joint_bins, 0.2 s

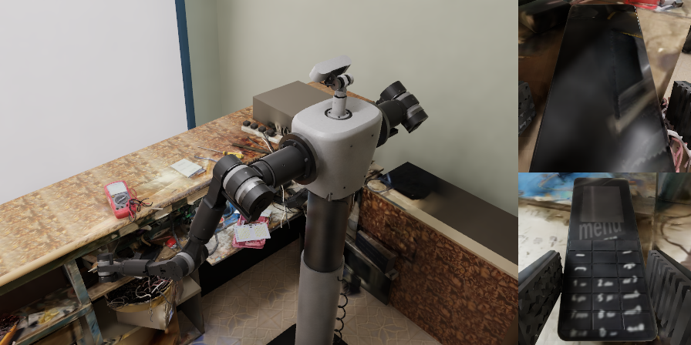R joints -58 66 -3 -88 -22 57 94, 448 -225 19, 75 16 -64, 22 -98 1, 48. L joints -103 -70 73 -50 -76 74 108, 524 546 31, 47 -71 -53, -85 -53 -5, 80. Camera -866 1068 1458, 63 -53 -56, -64 -77 0

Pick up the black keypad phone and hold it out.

129 126 128 124 130 130 127 15 132 129 127 120 128 130 123 255
